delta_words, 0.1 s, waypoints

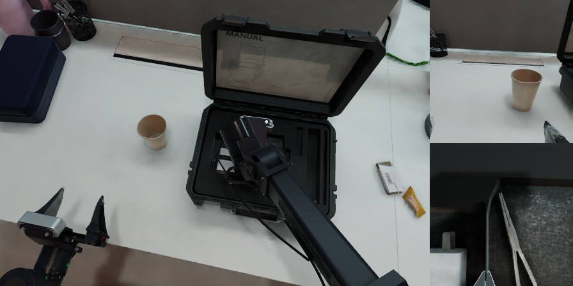R 87 695 280, 9 89 44, 99 -2 -16, 1. L -283 617 161, 20 3 98, 98 -4 -20, 88. Camera 778, 0 91 42, 100 0 0

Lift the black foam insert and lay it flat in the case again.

R left 1 up 50 away 4 tipaway 2 close 1
